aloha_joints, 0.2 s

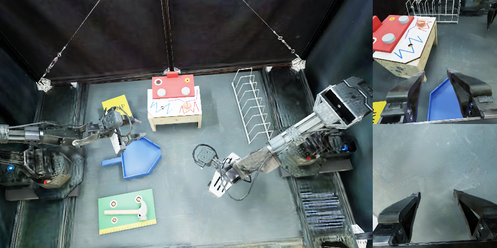R joints 21 1 34 -15 46 72, -92 -135 75, 11 23 -97, 77 -64 -6, 59. L joints 13 -21 64 -13 -17 15, 99 125 152, 26 -85 -45, -96 -26 -4, 40. Camera -287 -20 983, 42 -2 -91, -9 -100 -2
[0.235, -0.374, 1.122, -0.232, -0.290, 0.253, 0.68, 0.369, 0.012, 0.590, -0.270, 0.800, 1.261, 1.00]

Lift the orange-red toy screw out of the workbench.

[0.331, -0.366, 0.979, -0.455, -0.110, 0.489, 0.68, 0.264, -0.032, 0.523, -0.212, 0.888, 1.223, 1.00]
